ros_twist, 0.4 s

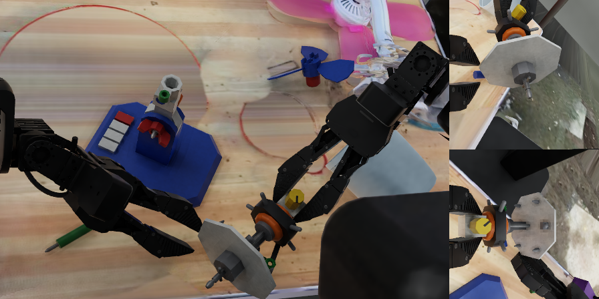R 342 -116 90, -41 54 -73, 80 61 0, 30. L 325 25 51, -23 -81 -54, -66 54 -53, 23. Camera 4 201 850, 48 -26 -84, -16 -96 21

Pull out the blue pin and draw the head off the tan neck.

right_twist: {linear: {x: 0.000, y: 0.000, z: 0.000}, angular: {x: 0.00, y: 0.00, z: 0.00}}
right_gripper: {position: 0.018}
left_twist: {linear: {x: -0.003, y: -0.016, z: -0.002}, angular: {x: -0.12, y: -0.05, z: -0.16}}
left_gripper: {position: 0.023}
